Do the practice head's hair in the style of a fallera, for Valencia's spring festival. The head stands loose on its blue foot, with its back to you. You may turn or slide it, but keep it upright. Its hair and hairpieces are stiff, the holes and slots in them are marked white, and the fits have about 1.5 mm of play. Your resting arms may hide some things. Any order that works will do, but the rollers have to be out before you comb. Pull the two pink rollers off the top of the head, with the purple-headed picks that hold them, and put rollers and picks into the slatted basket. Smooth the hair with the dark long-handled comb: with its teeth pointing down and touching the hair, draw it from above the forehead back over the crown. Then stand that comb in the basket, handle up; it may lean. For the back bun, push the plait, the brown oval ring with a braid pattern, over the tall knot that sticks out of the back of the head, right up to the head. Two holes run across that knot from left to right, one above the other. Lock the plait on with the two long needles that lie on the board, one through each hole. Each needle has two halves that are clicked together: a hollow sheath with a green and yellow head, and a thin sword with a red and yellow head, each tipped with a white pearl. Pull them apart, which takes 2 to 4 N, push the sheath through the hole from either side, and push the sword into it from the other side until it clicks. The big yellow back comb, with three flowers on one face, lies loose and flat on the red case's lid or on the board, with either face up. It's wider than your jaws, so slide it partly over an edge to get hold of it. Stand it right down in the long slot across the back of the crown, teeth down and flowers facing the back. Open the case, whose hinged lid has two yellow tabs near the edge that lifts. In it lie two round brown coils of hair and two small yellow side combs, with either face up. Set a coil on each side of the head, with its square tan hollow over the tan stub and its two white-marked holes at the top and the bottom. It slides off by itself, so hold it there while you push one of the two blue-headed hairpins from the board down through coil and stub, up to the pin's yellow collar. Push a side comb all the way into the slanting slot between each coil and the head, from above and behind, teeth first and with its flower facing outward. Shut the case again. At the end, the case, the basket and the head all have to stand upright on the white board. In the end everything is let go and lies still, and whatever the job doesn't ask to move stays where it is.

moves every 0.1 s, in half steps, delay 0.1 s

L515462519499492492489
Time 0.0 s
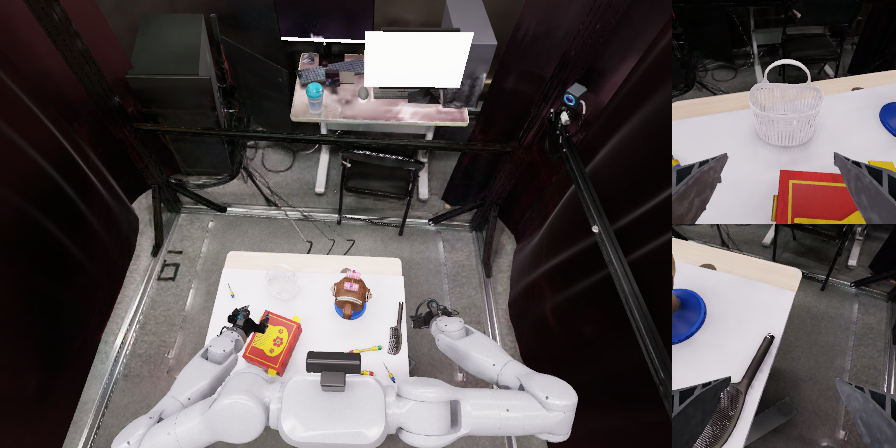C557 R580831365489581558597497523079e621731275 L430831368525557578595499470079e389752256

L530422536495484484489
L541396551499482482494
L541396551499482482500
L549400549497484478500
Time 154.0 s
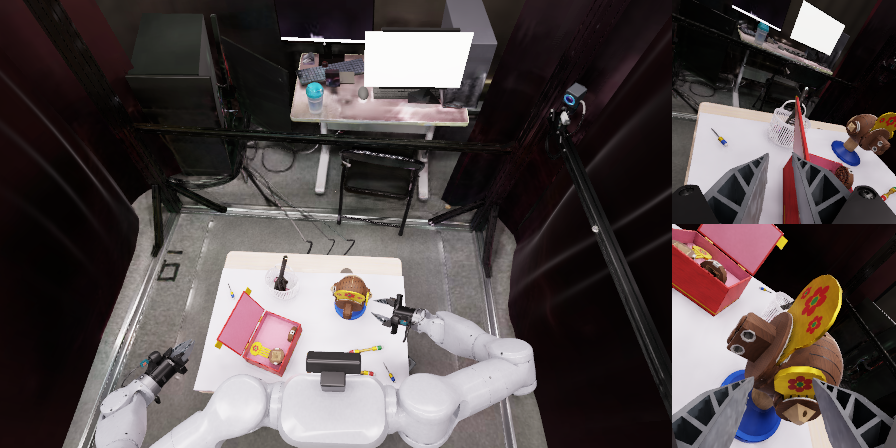C557 R534827369416533542515440578044e612745300 L385807333547532583586460467017e392733238

R481492477
R481492477496502498500
R481494477
R481492479496500500500
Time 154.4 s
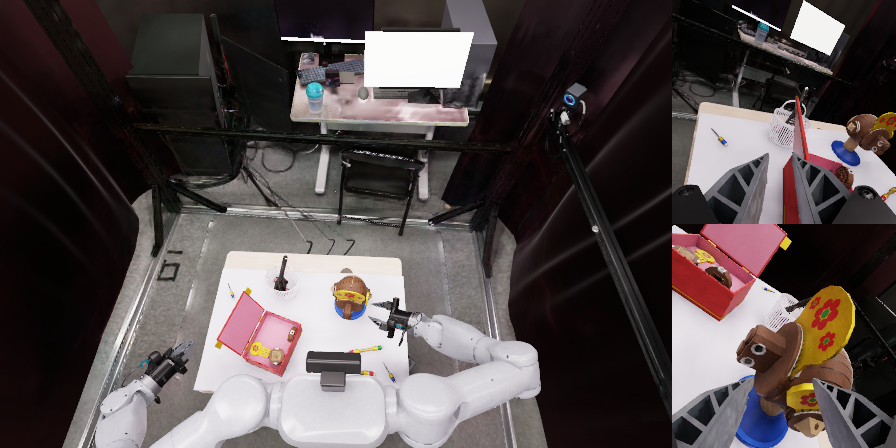C557 R530826365417536543516442580044e614743298 L385807333547532583586460467017e392733238

R483494479496502498500
R483494479496502498500
R479496481496502500500
R477500484494502498500
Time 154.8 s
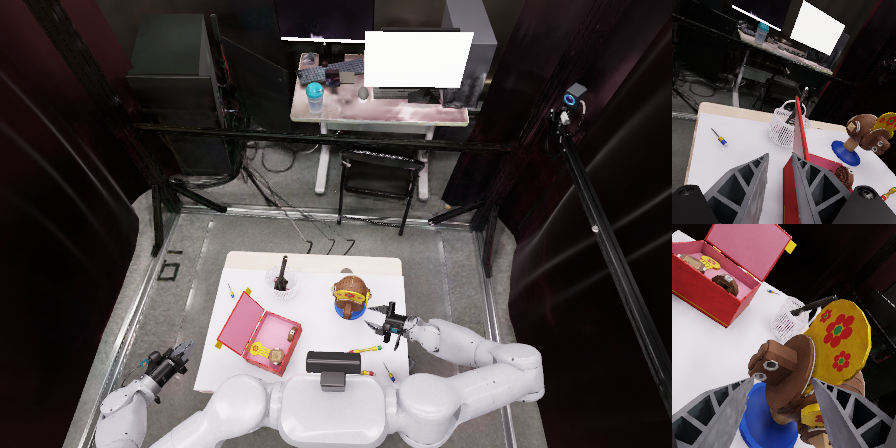C557 R526825361418538542516444581044e615742296 L385807333547532583586460467017e392733238

R475500484494502498500
R475498482494502498500
R475498482494502498500
R473500482494502498500
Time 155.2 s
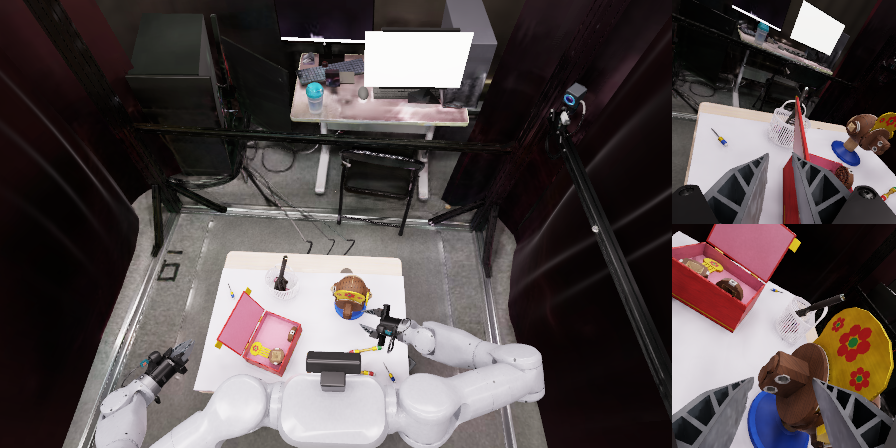C557 R521825358420542542516447583044e615742296 L385807333547532583586460467017e392733238

R473500482
R475500482496502500500
R475504484494502498500
R471504486492502497500
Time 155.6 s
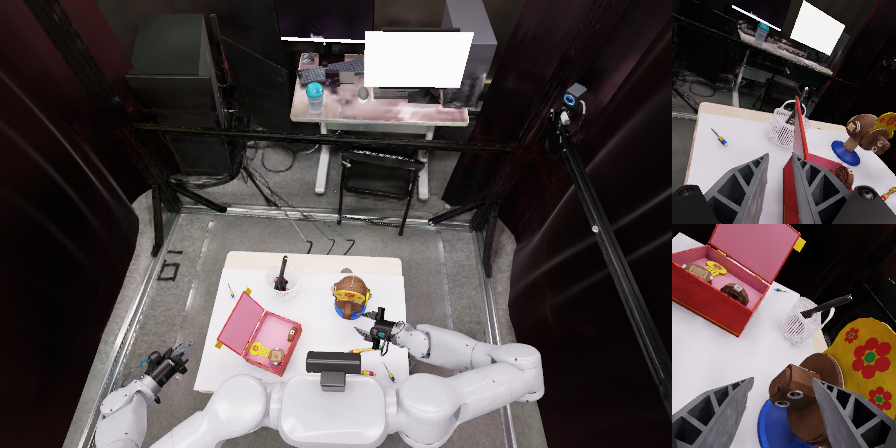C557 R517825355421544543517449584044e614742296 L385807333547532583586460467017e392733238

R467502486494502500500
R467504486494502500500
R469506488494502498500
R469504488494502498500
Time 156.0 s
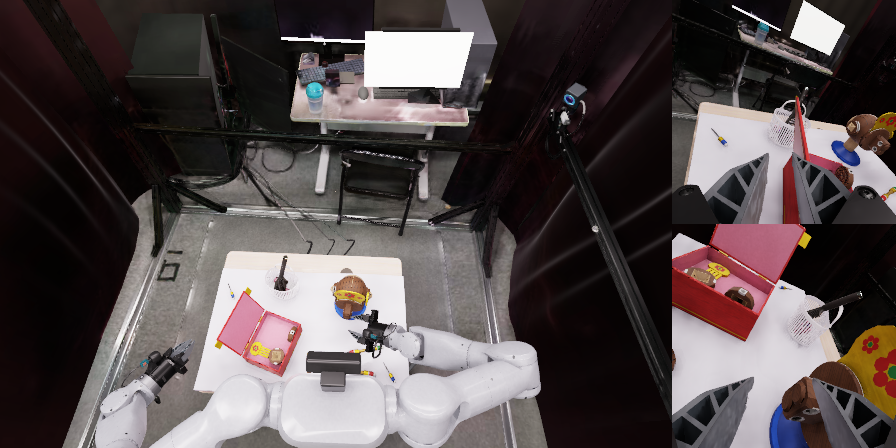C557 R512826353423548542518452586044e613744298 L385807333547532583586460467017e392733238

R469502488494502500500
R471502488494500500500
R471502488494502498500
R469504488494502498500e492518505
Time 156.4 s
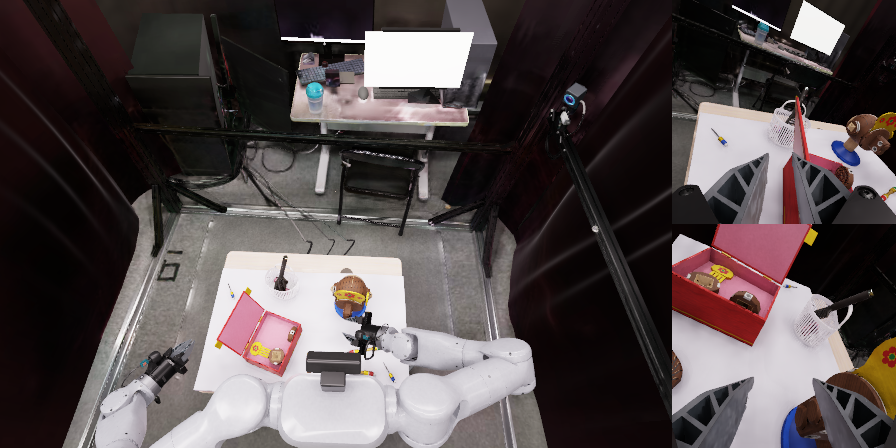C557 R507827351425551541518456588044e612746301 L385807333547532583586460467017e392733238

R467502488494502500500e489520507
R469506486494502498500
R467504486494502498500
R467502486
